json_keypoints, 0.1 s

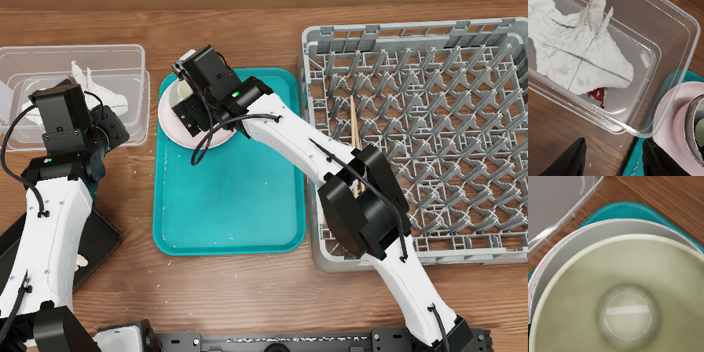R 477 155 89, 44 39 -81, 65 -76 -1, 92. L 389 326 178, 64 18 -75, 46 -87 18, 34. Camera 30 33 914, 33 0 -95, -2 -100 -1
{"right": {"points": [423.8, 107.9, 186.1, 440.2, 197.7, 90.2, 513.5, 112.8, 88.8]}, "left": {"points": [311.8, 304.3, 267.6, 401.1, 302.6, 183.0, 376.2, 349.8, 173.2]}}

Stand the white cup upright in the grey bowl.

{"right": {"points": [403.0, 89.5, 237.3, 424.8, 181.6, 144.4, 497.7, 95.8, 144.7]}, "left": {"points": [311.8, 304.3, 267.5, 401.1, 302.4, 182.9, 376.2, 349.8, 173.0]}}
